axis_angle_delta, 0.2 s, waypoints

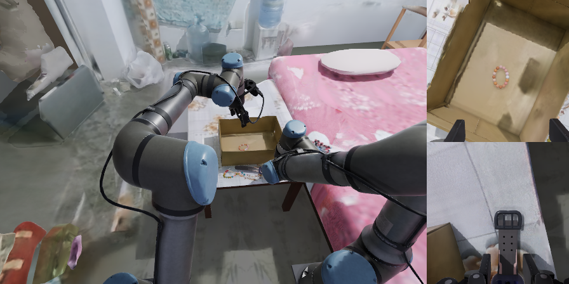R 481 -283 40, 11 -3 -99, -96 25 -12, 36. L 637 -110 226, 7 -16 -98, -92 -40 0, 87. Camera -109 42 909, 68 -3 -74, -8 -100 -3

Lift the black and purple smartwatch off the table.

right position: -0.1 -0.3 -0.6; gripper: 3.7
left position: 0.0 0.0 0.0; gripper: 8.7
